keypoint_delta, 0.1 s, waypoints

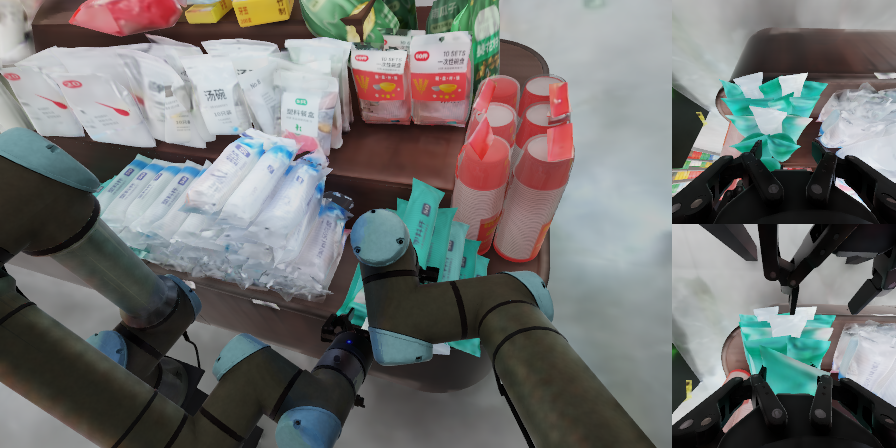R 31 671 395, 12 93 35, -95 0 33, 67. L -41 699 322, 28 57 77, -94 0 34, 79. Camera 952, -13 77 63, 99 16 0

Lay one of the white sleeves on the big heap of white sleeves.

R504472497465499513540499487 L500500500496500502504500499
